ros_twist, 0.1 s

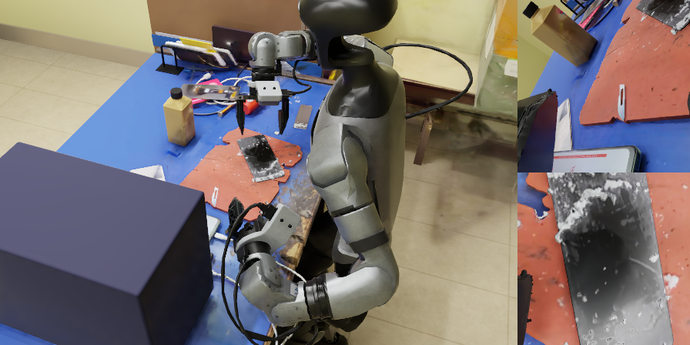R 204 -94 77, -15 45 -88, 86 49 10, 80. L 139 150 88, 48 -87 -11, -64 -26 -72, 57. Camera -111 747 783, 26 -68 -68, -93 -36 0

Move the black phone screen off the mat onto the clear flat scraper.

right_twist: {linear: {x: 0.005, y: 0.054, z: -0.070}, angular: {x: -0.18, y: 0.08, z: 0.40}}
right_gripper: {position: 0.080}
left_twist: {linear: {x: -0.057, y: 0.012, z: -0.008}, angular: {x: 0.20, y: -0.19, z: -0.28}}
left_gripper: {position: 0.055}
